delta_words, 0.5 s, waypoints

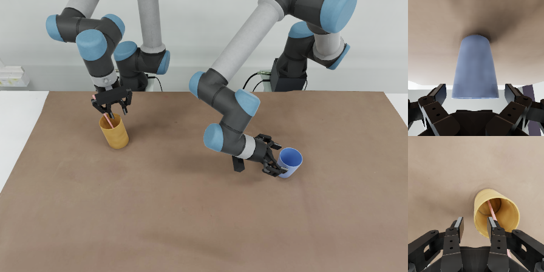R -299 712 615, 0 100 0, -90 0 -44, 36. L 277 771 461, 85 53 6, -7 0 100, 85. Camera 870, 1 81 58, 100 -1 0

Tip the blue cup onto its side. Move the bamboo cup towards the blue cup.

R right 1 down 40 open 1 L right 32 down 24 away 2 tipaway 0
